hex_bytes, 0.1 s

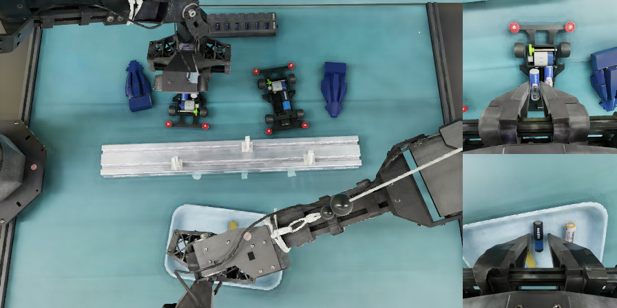R -31 772 21, -1 100 1, -95 -1 31, 25. L -77 757 359, -1 98 -21, -100 0 5, 11. Camera 792, 0 96 27, 100 0 0

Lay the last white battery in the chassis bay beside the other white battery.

800800800800800800FFF800800800800800800A06
